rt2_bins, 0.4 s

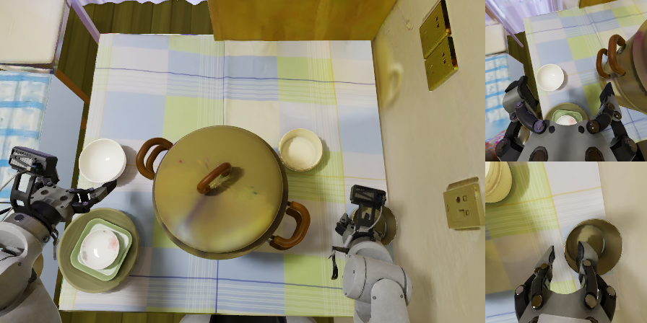R 376 -264 51, 53 -15 -83, -23 -97 3, 42. L 455 337 227, 79 -23 -57, -27 -96 1, 121. Camera 303 -4 853, 27 3 -96, 0 -100 -3

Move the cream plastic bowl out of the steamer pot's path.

0 149 142 150 142 111 137 166 128 128 128 128 128 128 0
